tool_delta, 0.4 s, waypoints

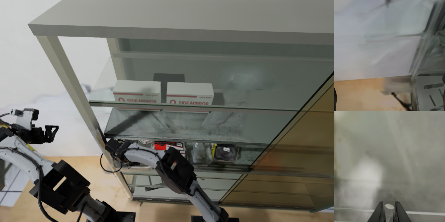R -176 863 410, -2 94 34, 100 2 2, 11. L -506 584 421, 3 55 83, 100 1 -5, 98. Camera 877, 1 75 66, 100 -1 0

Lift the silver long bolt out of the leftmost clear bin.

R512496482504508499494 L500500500
